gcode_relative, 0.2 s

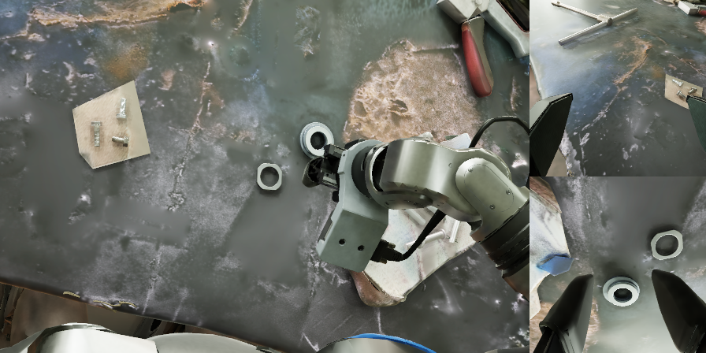R 235 -66 61, 0 -5 -100, -1 100 -5, 42. L 162 341 136, 83 -48 -28, -49 -87 4, 82. Camera 72 245 705, 21 -34 -92, 27 -88 39

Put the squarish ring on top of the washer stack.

T1 G91 G1 X-1.0 Y12.3 Z-7.8 A0.5 B0.1 C-0.1 S42.7
T2 G91 G1 X0.0 Y0.0 Z0.0 A0.0 B0.0 C0.0 S81.8
